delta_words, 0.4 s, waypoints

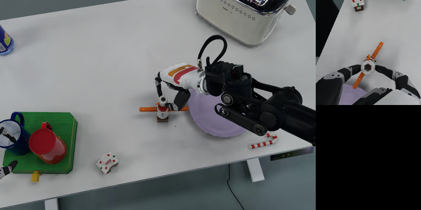R 14 821 341, -38 88 -28, -54 3 84, 23, tips -8 109 204, -9 156 207, -16 119 145, -37 124 145, -55 128 144. L -337 764 188, 62 78 6, 1 -8 100, 45, tips -16 112 185, -12 184 187, 1 134 131, 21 141 129, 39 150 128. Camera 948, 0 93 37, 100 0 0

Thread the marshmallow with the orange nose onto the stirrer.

R left 1 down 14 near 1 tipaway 0 close 23t500500500i500500500m500500500 L right 0 tipaway 0 open 6t500500500i500499500
